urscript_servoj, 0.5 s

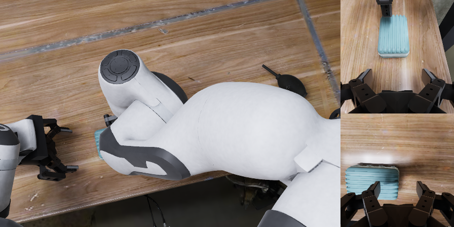R joints 24 18 7 -130 -5 147 -14, 460 24 83, 0 -1 -100, 7 -100 1, 64. L joints -14 15 21 -142 -62 130 104, 435 196 70, 0 -61 -79, -100 0 0, 85. Camera 158 14 1020, 31 -8 -95, -24 -97 0
servoj([0.4138, 0.3145, 0.1207, -2.2687, -0.0883, 2.5740, -0.2497]) # right
rq_move(63) # right
servoj([-0.2526, 0.2586, 0.3669, -2.4713, -1.0907, 2.2615, 1.8068]) # left
rq_move(0) # left

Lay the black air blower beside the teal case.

servoj([0.1730, 0.1813, 0.0984, -2.4532, -0.0382, 2.6308, -0.7481]) # right
rq_move(1) # right
servoj([-0.3038, -0.1347, 0.4145, -2.6774, -0.2644, 2.5154, 1.1079]) # left
